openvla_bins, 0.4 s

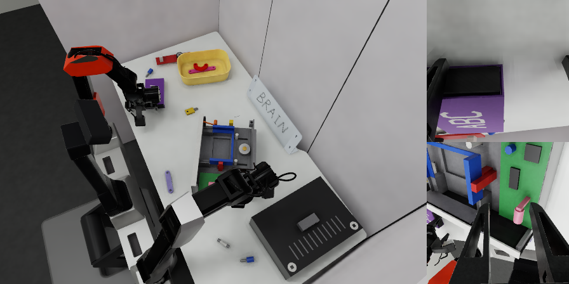R 75 136 1023, 4 -6 100, -3 100 6, 30. L -307 -151 1409, -2 23 97, -100 5 -3, 96. Camera 1157, 0 -51 -86

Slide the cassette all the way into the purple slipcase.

130 128 128 128 129 130 73 128 128 129 127 127 129 237
